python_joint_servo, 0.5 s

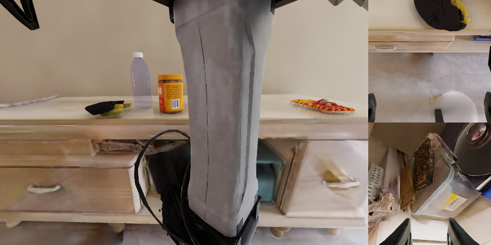R joints 47 133 38 70 37 72, 366 27 -143, 94 13 -33, -20 -58 -79, 34. L joints 13 76 98 -84 5 12, 269 266 188, 47 2 -88, 1 -100 -2, 98. Camera 54 -6 105, 95 3 -32, 3 -100 -2
right.servo_j([0.822, 2.315, 0.666, 1.223, 0.642, 1.260])
right.gripper.move(0.034)
left.servo_j([0.234, 1.322, 1.713, -1.474, 0.088, 0.202])
left.gripper.move(0.098)

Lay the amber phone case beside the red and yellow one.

right.servo_j([0.840, 2.538, 0.971, 1.222, 0.626, 1.345])
